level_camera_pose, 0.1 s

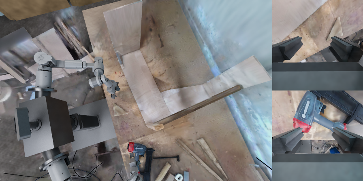R -16 1243 -330, 0 100 3, 31 3 -95, 74. L -175 1158 257, 9 100 -3, -21 -1 -98, 73. Camera 1404, 0 97 23, 100 0 0
R496811167500600503531503405074 L456789314509600497479499402073

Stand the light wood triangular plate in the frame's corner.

L456788317510599499479501402074
